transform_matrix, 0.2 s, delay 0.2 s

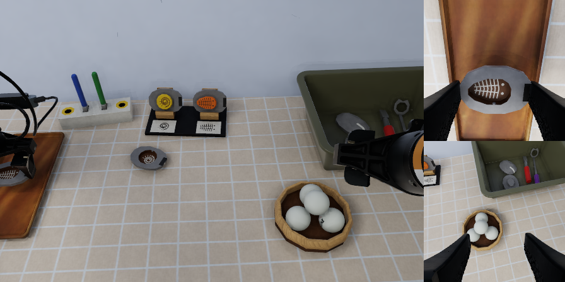R 270 -167 219, 64 -10 -76, -17 -99 -1, 65. L 414 399 45, 10 0 -100, 3 -100 0, 72. Camera 10 27 525, 70 1 -71, -1 -100 -2
right matrix: 0.753 -0.169 0.636 0.270 -0.133 -0.986 -0.105 -0.167 0.645 -0.006 -0.764 0.219; gripper: 0.065
left matrix: 0.995 0.029 0.097 0.414 0.028 -1.000 0.005 0.399 0.097 -0.002 -0.995 0.045; gripper: 0.072

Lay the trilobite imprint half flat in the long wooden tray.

right matrix: 0.752 -0.169 0.637 0.270 -0.133 -0.986 -0.104 -0.167 0.645 -0.006 -0.764 0.220; gripper: 0.066
left matrix: 0.994 0.027 0.108 0.415 0.026 -1.000 0.010 0.399 0.109 -0.008 -0.994 0.040; gripper: 0.056
